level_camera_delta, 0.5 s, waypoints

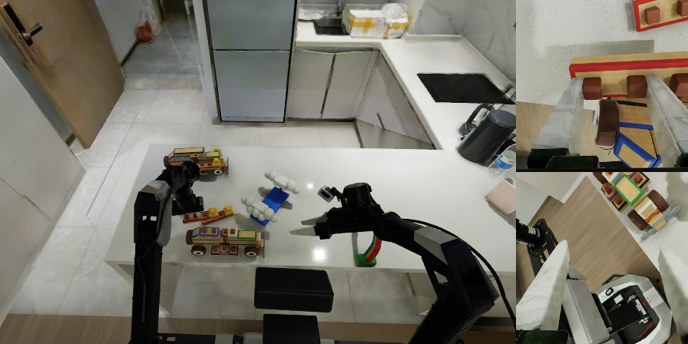R 127 714 384, -85 50 17, 47 56 68, 70. L -240 850 503, -1 100 5, 98 0 18, 45. Camera 957, 0 77 64, 100 -1 0

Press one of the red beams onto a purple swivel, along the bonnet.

R500500500500500500501 L632483475495522498455
